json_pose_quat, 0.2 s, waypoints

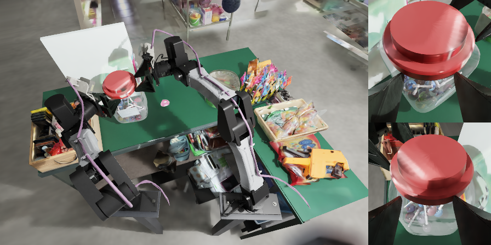R 390 217 264, -17 97 -15, 98 18 6, 69. L 327 313 243, 90 -42 -8, -42 -91 4, 68. Camera -169 15 834, 55 2 -84, 2 -100 -1
{"right": {"position": [0.390, 0.217, 0.264], "rotation": [0.486, -0.471, -0.594, -0.436], "gripper": 0.069}, "left": {"position": [0.327, 0.313, 0.243], "rotation": [0.162, 0.722, -0.145, 0.657], "gripper": 0.068}}

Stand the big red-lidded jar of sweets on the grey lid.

{"right": {"position": [0.387, 0.176, 0.295], "rotation": [0.483, -0.474, -0.581, -0.453], "gripper": 0.068}, "left": {"position": [0.338, 0.278, 0.276], "rotation": [0.175, 0.707, -0.179, 0.661]}}
